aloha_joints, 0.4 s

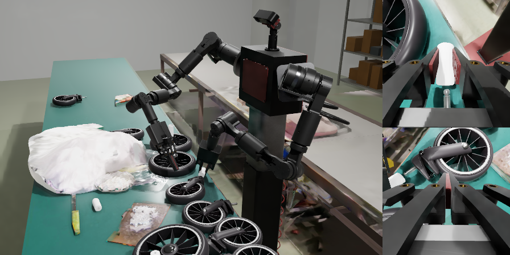R joints -43 82 72 -61 71 84 -74, 429 69 92, -24 60 -76, 93 37 0, 0. L joints 65 94 -58 -102 -39 79 59, 277 25 31, -7 -58 -81, -82 50 -28, 20. Camera 942 1674 897, -32 -88 -34, -94 34 0
[1.135, 1.637, -1.016, -1.778, -0.684, 1.376, 1.033, 0.24, -0.746, 1.431, 1.261, -1.066, 1.246, 1.467, -1.294, 0.00]

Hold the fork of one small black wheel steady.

[1.150, 1.636, -1.013, -1.778, -0.677, 1.361, 1.037, 0.16, -0.746, 1.431, 1.261, -1.066, 1.246, 1.467, -1.294, 0.00]
